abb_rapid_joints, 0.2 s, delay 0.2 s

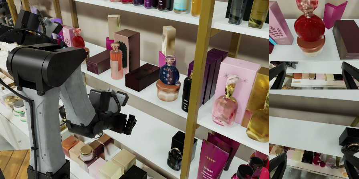R joints 18 100 21 48 6 4, 366 -147 -62, 84 17 -51, 20 -98 0, 97. L joints -4 77 48 -2 -5 -2, 411 236 98, 86 3 -51, 2 -100 -1, 97. Camera -127 -621 487, 65 54 -53, 64 -77 -1
T_ROB_R: MoveAbsJ [18.2,100.2,21.4,47.8,5.9,3.5], vmax, fine, tool0;
T_ROB_R: g_MoveTo 97.1;
T_ROB_L: MoveAbsJ [-4.1,76.9,48.0,-2.1,-4.7,-2.3], vmax, fine, tool0;
T_ROB_L: g_MoveTo 97.1;

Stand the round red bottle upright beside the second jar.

T_ROB_R: g_MoveTo 98.2;
T_ROB_L: MoveAbsJ [-3.2,78.6,46.6,1.6,-4.6,-2.4], vmax, fine, tool0;
T_ROB_L: g_MoveTo 98.2;
